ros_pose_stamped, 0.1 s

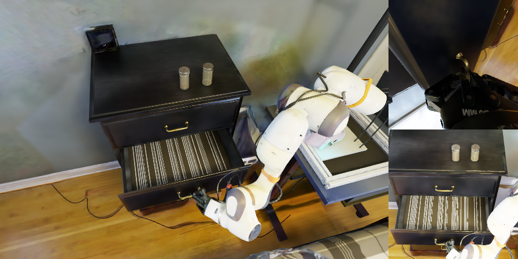R 677 126 -343, 45 -73 -51, 0 57 -82, 9. Camera 785 508 658, -16 -59 -79, -97 24 2
pose: {position: {x: 0.6766, y: 0.1258, z: -0.3427}, orientation: {x: -0.107, y: 0.863, z: -0.448, w: 0.207}}
gripper: {position: 0.0094}

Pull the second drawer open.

pose: {position: {x: 0.6743, y: 0.1432, z: -0.3409}, orientation: {x: -0.108, y: 0.858, z: -0.464, w: 0.191}}
gripper: {position: 0.0000}
